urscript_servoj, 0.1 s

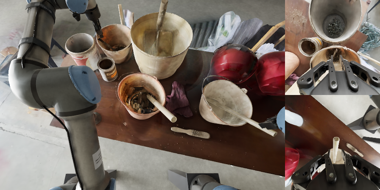R joints -105 -67 -121 -81 90 139, 280 -515 251, 0 0 -100, -43 90 0, 42. L joints -83 -142 -33 -95 87 -99, 838 251 219, 2 -5 -100, 97 25 1, 26. Camera 151 1 790, 43 -1 -90, 0 -100 0
servoj([-1.8313, -1.1736, -2.1143, -1.4210, 1.5707, 2.4195]) # right
rq_move(133) # right
servoj([-1.4536, -2.4726, -0.5735, -1.6594, 1.5256, -1.7293]) # left
rq_move(180) # left

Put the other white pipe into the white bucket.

rq_move(132) # right
servoj([-1.4516, -2.4817, -0.5231, -1.7040, 1.5257, -1.7277]) # left
